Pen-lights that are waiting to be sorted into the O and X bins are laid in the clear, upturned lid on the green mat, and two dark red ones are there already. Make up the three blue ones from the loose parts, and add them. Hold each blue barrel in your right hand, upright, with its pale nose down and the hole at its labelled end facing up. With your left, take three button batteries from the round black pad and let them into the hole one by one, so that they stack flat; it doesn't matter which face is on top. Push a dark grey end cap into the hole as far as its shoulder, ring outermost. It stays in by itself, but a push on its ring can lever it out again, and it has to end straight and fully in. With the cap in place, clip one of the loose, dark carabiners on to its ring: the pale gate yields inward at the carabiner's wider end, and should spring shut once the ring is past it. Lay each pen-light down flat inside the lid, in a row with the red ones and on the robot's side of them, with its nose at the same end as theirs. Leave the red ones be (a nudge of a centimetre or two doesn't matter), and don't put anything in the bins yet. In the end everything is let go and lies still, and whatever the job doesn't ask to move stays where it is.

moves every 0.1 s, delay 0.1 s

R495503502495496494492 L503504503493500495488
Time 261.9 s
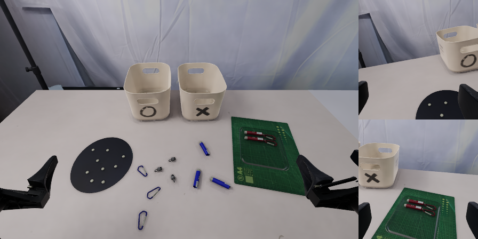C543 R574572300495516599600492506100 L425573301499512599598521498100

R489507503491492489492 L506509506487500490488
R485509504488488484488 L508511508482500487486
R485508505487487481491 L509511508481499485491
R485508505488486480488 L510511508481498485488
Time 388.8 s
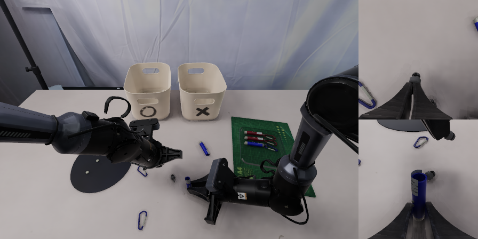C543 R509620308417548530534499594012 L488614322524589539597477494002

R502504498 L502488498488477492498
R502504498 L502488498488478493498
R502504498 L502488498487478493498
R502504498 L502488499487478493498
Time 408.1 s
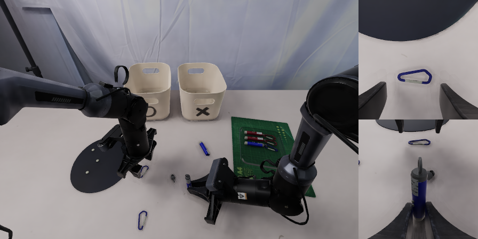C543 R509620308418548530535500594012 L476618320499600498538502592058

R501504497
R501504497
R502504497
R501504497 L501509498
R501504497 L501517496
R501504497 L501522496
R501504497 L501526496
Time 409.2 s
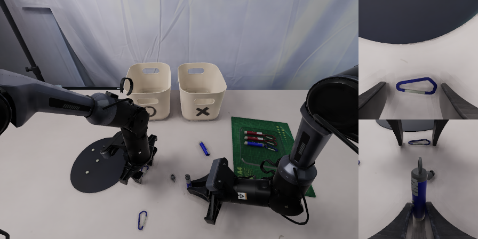C543 R509620308418548530535500594012 L476625319499600498538502593058

R501504497 L500508498
R501504497 L500507497
R501504497 L500507497
R501504497 L500507497
R501504497 L500507497500501500490
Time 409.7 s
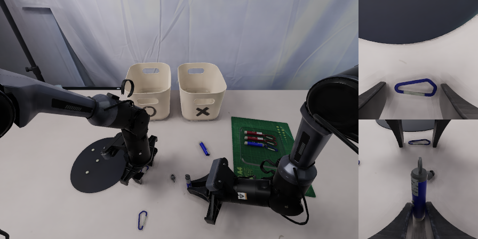C543 R509620308418548530535500594012 L476626319499600498538502593058

R501504497 L500507498500501500490
R501504497 L499507496499501500460
R501504497 L499507498499501500460
R501504497 L500493499499501500460
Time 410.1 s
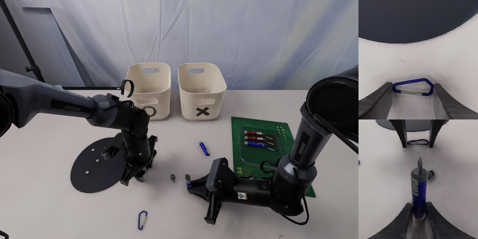C543 R509620308418548530535500594012 L476626319499600499538501593044

R501504497 L502480501499501500460
R501504497 L515469495498498497460
R502504497 L530459490498494492490
R501504497 L543457482496491488490
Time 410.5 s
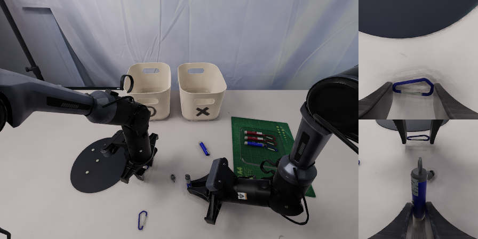C543 R509620308418548530535500594012 L478621318500600498537502593044

R501504497 L550458477494490486490
R501504497 L544468479494492489490
R501504497 L535478484495495493490
R502504497 L525486488497497496490
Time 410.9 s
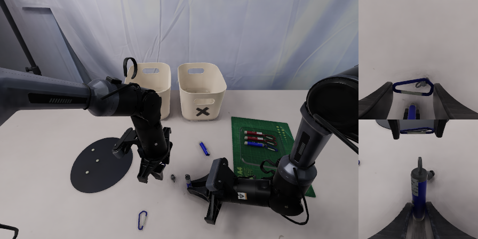C543 R509620308418548530535500594012 L493611313513599494529502596044

R501504497 L519489491498498497490
R501504497 L515493493498498498490
R501504497 L513495495
R501504497 L511497496
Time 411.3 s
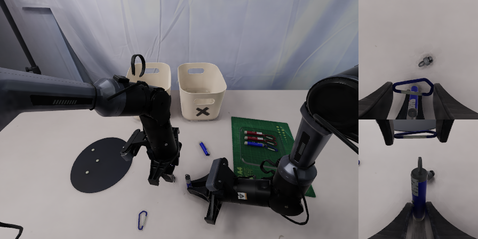C543 R509620308418548530535500594012 L499609310516598493527503596044

R501504497 L510497496
R501504497 L510497496
R501504497 L510497496
R501504497 L510497497
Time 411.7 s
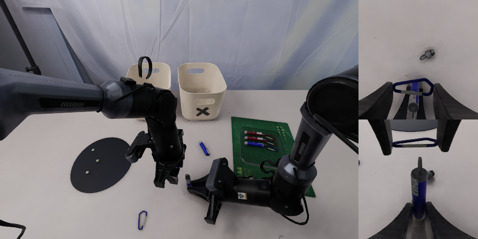C543 R509620308418548530535500594012 L502609309516598492527503596044

R501504497 L507496498
R501504497 L504496499
R501504497 L502496500
R502504497 L502496500
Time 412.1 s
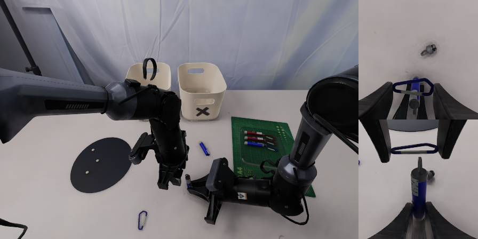C543 R509620308418548530535500594012 L504609308516598492526503596044

R501504497 L502496500
R501504497 L502496500
R501504497 L501496500
R501504497 L501497500
R501504497 L501498500
R501504497
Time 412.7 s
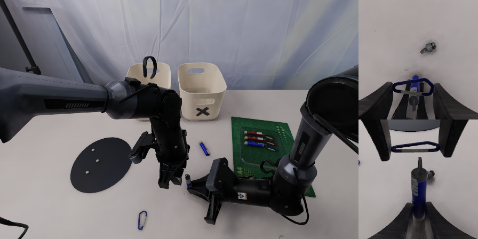C543 R509620308418548530535500594012 L504609308516598492526504596044

R501504497
R501504497
R501504497
R502504497 L502502498
R501504497 L504503497
R501504497 L505504497
R501504497 L506504497
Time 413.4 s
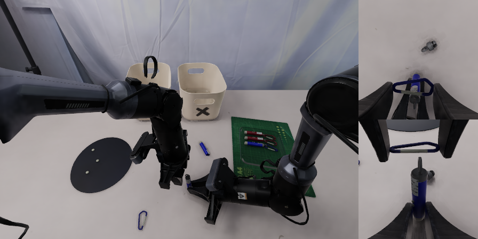C543 R509620308418548530535500594012 L505609307516598492526504596044

R501504497 L507502498
R501504497 L509500499
R501504497 L509499499
R501504497 L506500499
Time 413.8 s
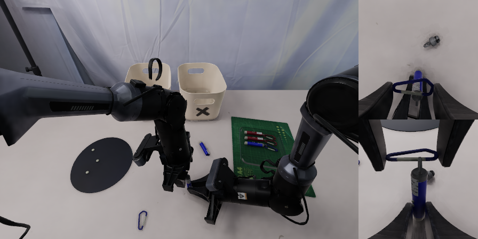C543 R509620308418548530535500594012 L506609306516598491526504596044

R501504497 L504501500
R501504497 L503501500
R501504497 L503501500
R501504497 L503500500
R502504497 L503500500
R501504497 L502500500
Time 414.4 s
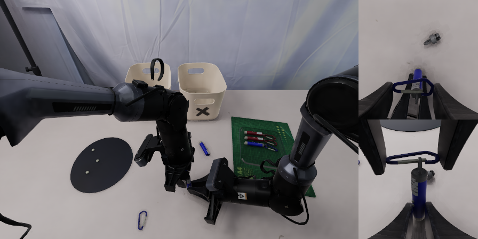C543 R509620308418548530535500594012 L507609306516598491525505597044

R501504497
R501504497
R501504497
R501504497 L501499499
R501504497 L502499497
R501504497 L501499495
R501504497 L500499495
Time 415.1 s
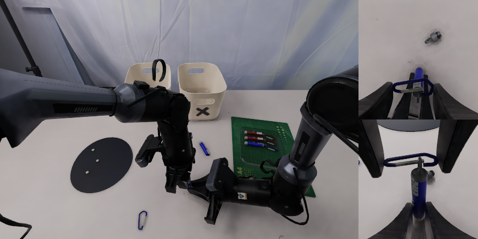C543 R509620308418548530535500594012 L508609306516598491526504596044

R501504497 L498499494
R501504497 L497498493
R501504497 L497499495
R501504497 L498499498
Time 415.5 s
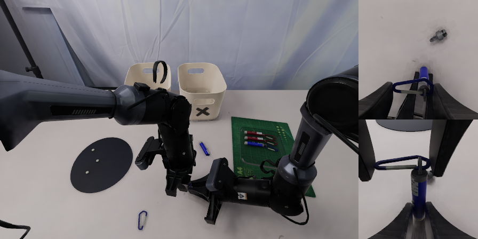C543 R509620308418548530535500594012 L508609304515598491527505596044

R501504497 L497499500
R501504497 L497499500
R501504497 L497500500
R501504497 L497500500
R501504497 L497500500
R501504497 L498500500
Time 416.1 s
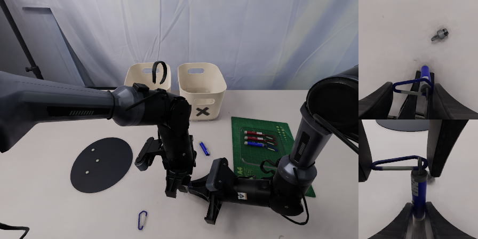C543 R509620308418548530535500594012 L508609303516598491527504596044

R501504497 L498500500
R501504497
R501504497
R501504497
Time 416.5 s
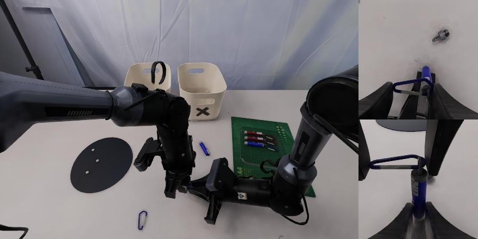C543 R509620308418548530535500594012 L507609303516598491527504596044

R501504497 L500504500
R501504497 L500509500
R501504497 L500513499
R501504497 L499517498
R501504497 L498521497
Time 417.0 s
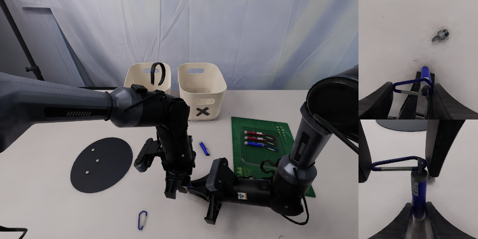C543 R509620308418548530535500594012 L508609303517598492526503596044

R501504497 L498524497
R501504497 L498526497
R501504497 L497525497499501503490
R501503497 L497528497498501503490
